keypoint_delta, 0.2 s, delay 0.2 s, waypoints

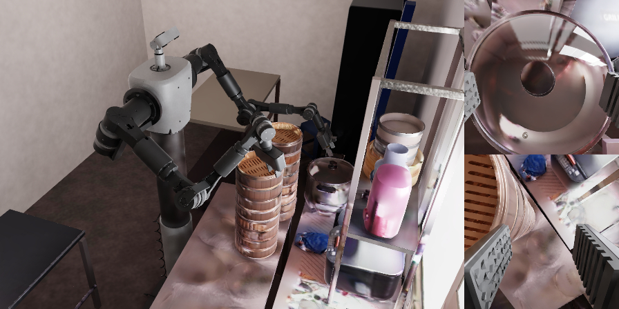R 167 970 1301, 27 94 20, 58 0 -81, 40. L 565 1290 1933, 46 87 -17, -34 0 -94, 80. Camera 1540, 0 56 83, 100 0 0

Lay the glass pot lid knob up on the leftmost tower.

R500500500502500496498500504 L517552499500500500500501499
